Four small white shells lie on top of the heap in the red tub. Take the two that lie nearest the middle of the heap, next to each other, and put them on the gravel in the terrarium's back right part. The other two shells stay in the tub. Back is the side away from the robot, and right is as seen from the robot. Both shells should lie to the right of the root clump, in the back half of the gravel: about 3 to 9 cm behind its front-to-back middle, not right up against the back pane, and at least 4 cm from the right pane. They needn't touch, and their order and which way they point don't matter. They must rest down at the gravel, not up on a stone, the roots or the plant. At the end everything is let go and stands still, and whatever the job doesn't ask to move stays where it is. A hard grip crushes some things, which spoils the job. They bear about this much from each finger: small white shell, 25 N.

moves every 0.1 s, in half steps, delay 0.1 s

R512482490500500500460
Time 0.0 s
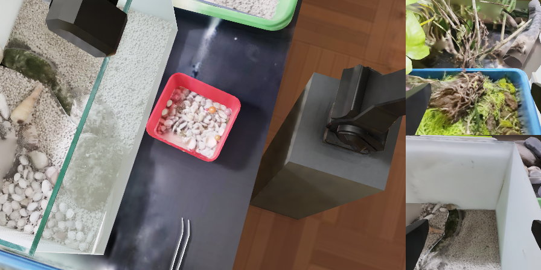C578 R467618320427564523530500595087 L433616212425561525531499595087

R527464479500500498460
R543446466500500498460
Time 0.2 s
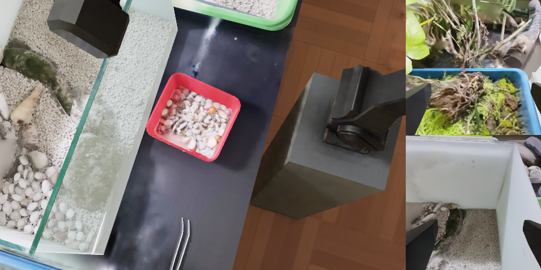C578 R469616319427564522530500596061 L433616212425561525531499595087

R550436463500502500470
R558436459500502502492
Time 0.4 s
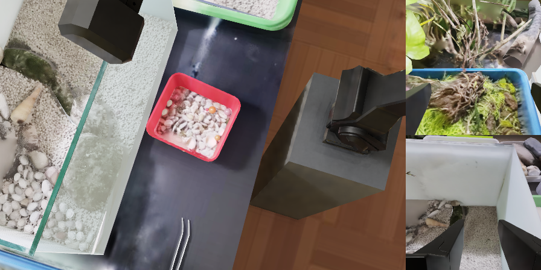C578 R473610315427565523530500595026 L433616212425561525531499595087

R562440461
R564444462
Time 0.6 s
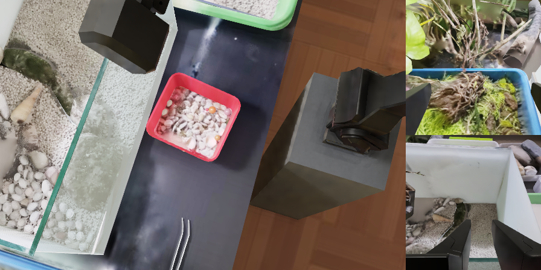C578 R479604311427565523530500595018 L433616212425561525531499595087

R566446462
R563454466
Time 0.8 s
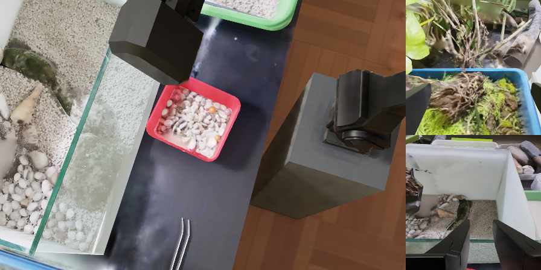C578 R486598307427565523530500595019 L433616212425561525531499595087

R556460470500500502500
R532478484
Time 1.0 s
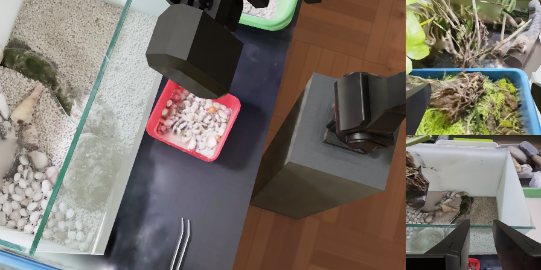C578 R492594304427564523530500595019 L433616212425561525531499595087

R511490494
hold
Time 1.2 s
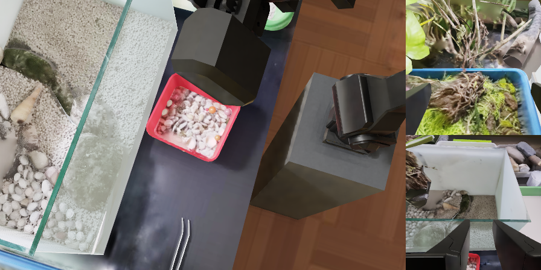C578 R495592303427564524531500595019 L433616212425561525531499595087

hold
hold
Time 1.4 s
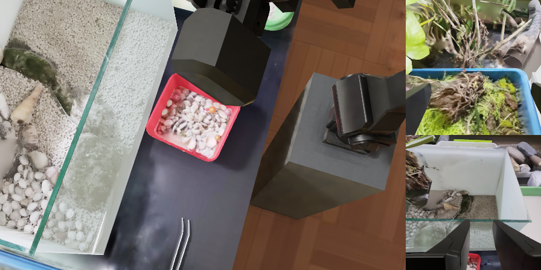C578 R495592303427564524531500595019 L433616212425561525531499595087

R498504498
R493518497500500498500
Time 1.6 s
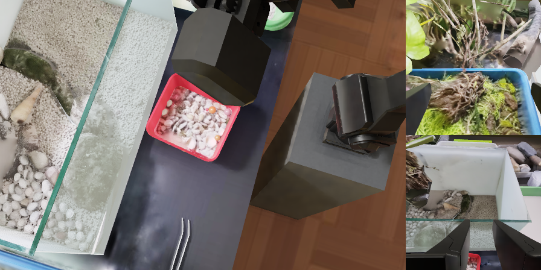C578 R495592303427564524531500595019 L433616212425561525531499595087

R486540492497500494500
R481560487494502491500
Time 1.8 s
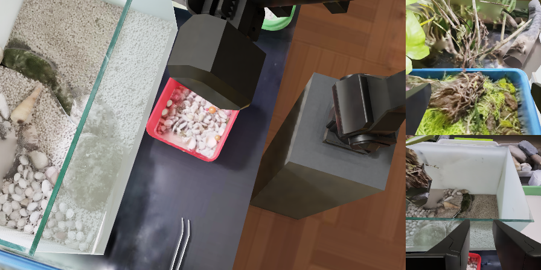C578 R494594302427565523530500595019 L433616212425561525531499595087

R479578483492502487500
R480594479491502485500
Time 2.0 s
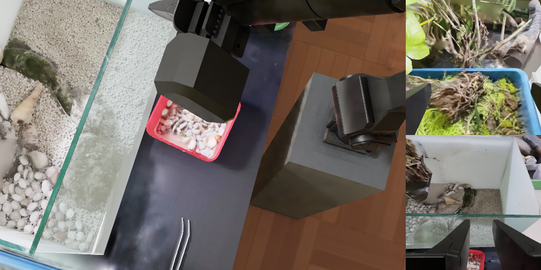C578 R492601301430568522531501595019 L433616212425561525531499595087

R486608478491502483500
R492620477491504483500
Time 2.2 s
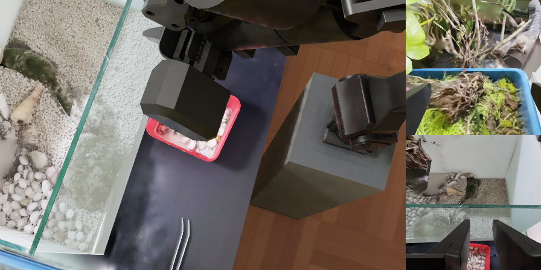C578 R490611299434572521532502595019 L433616212425561525531499595087

R498630480493506481500
R509636480493504481500
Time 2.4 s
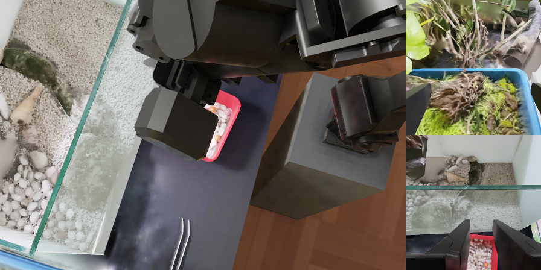C578 R489623296439577519533503594019 L433616212425561525531499595087

R519636482495504481500
R528634485495506483500
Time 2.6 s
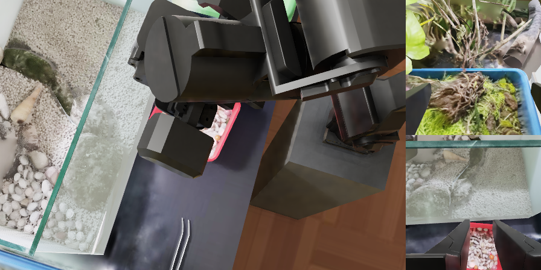C578 R490637295445581519535502594019 L433616212425561525531499595087

R532626488495506483500
R537614493497504484500
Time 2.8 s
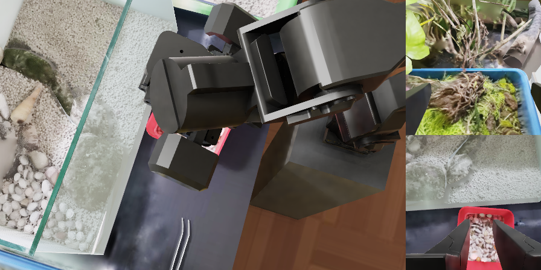C578 R493650293450585518537502593019 L433616212425561525531499595087

R538598495498504488500
R534580498498504490500
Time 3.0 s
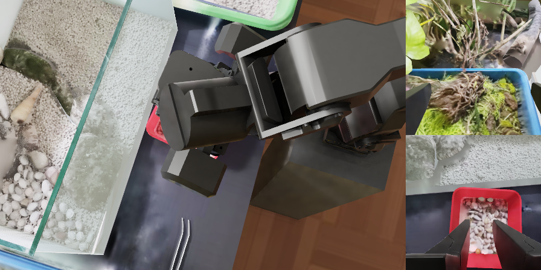C578 R497661293455588518538500592019 L433616212425561525531499595087

R526558499499504492500
R516534501
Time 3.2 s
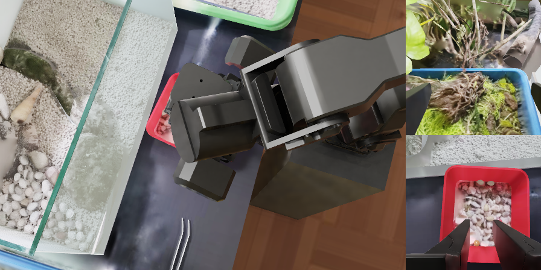C578 R501668292458589518540500592019 L433616212425561525531499595087

R508514501
hold
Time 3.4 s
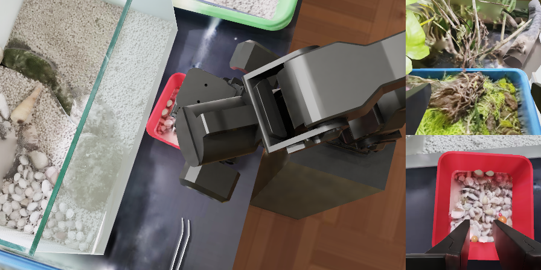C578 R502671292459590518540499592019 L433616212425561525531499595087

hold
hold
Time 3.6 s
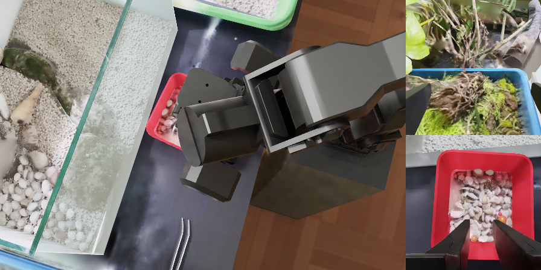C578 R502671292459589518540499592019 L433616212425561525531499595087

hold
R494506501
R483522507500502498500
R473540517
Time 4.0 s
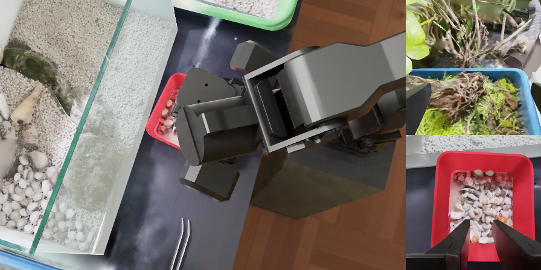C578 R501672293459589519541499591019 L433616212425561525531499595087

R468550524500502498500
R474550525500502498500
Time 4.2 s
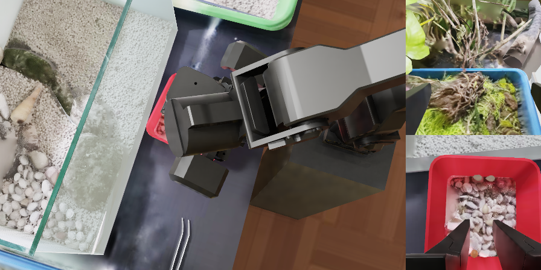C578 R498677295460590519541499591019 L433616212425561525531499595087

R483534517
R493516507
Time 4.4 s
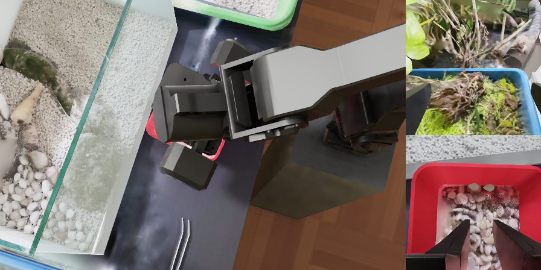C578 R496681297461590519542499591019 L433616212425561525531499595087

R498504502
hold
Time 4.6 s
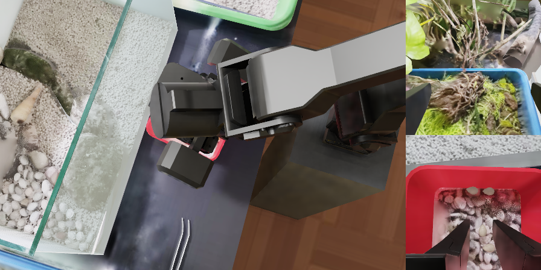C578 R495682298461590519542499591019 L433616212425561525531499595087

hold
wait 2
R500500500498502498487
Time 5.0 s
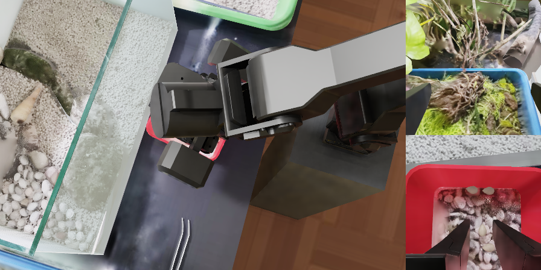C578 R495682298461590519542499591019 L433616212425561525531499595087

R500500500498502498487
hold
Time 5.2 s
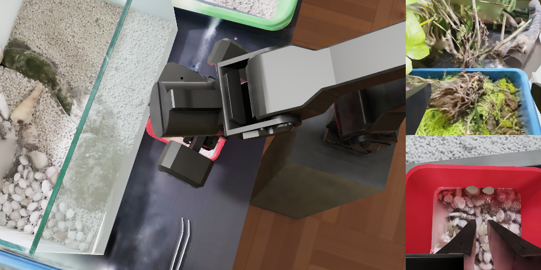C578 R495682298461590518542500591007 L433616212425561525531499595087

hold
hold
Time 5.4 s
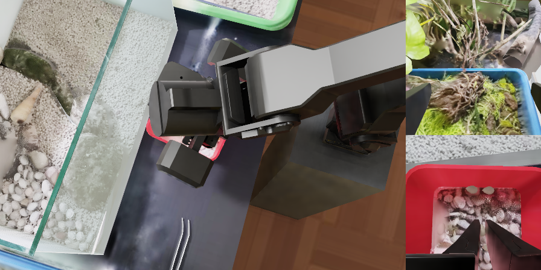C578 R495682298462591518542500591004 L433616212425561525531499595087

hold
R500492500
R500484500
R504462497502498502500
